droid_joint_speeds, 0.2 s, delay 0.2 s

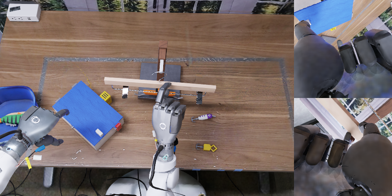R joints -68 5 -40 -91 -127 -60 -33, 486 -22 289, 92 -39 -11, -6 14 -99, 23, tips -71 -145 225, -70 -178 227, -35 -148 128, -15 -150 123, 1 -156 118. L joints 101 42 -47 -130 33 -31 -26, 381 327 221, 25 -5 -97, 95 -16 26, 78, tips -68 126 221, -68 218 221, -27 155 120, -5 155 118, 13 161 109. Camera 53 51 1195, 40 -1 -92, -1 -100 0

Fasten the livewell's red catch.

[0.08, 0.02, 0.03, 0.06, 0.04, 0.03, -0.01, 1.00, 0.000, 0.000, 0.000, 0.000, 0.000, 0.000, 0.000, 0.000, 0.000, 0.000, 0.000, 0.000, 0.000, 0.000, 0.000, 0.00, 0.00, 0.00, 0.00, 0.00, 0.00, 0.00, 0.16, 0.000, 0.000, 0.000, 0.000, 0.000, 0.000, 0.000, 0.000, 0.000, 0.000, 0.000, 0.000, 0.000, 0.000, 0.000]
